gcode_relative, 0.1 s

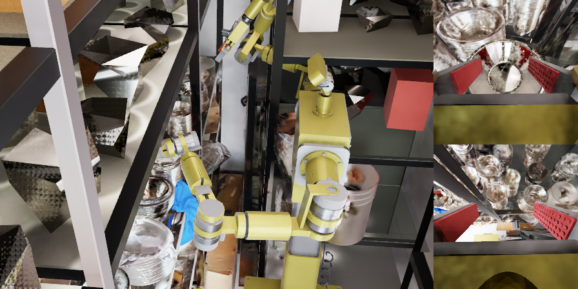R 418 -420 398, 56 1 -83, 0 -100 -1, 83. L 575 -20 147, 25 -73 -63, -95 -32 0, 75. Camera 164 1489 1263, 11 -82 -56, -99 -14 0

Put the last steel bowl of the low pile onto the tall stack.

T2 G91 G1 X0.0 Y0.0 Z-0.8 A0.0 B0.0 C0.0 S83.0
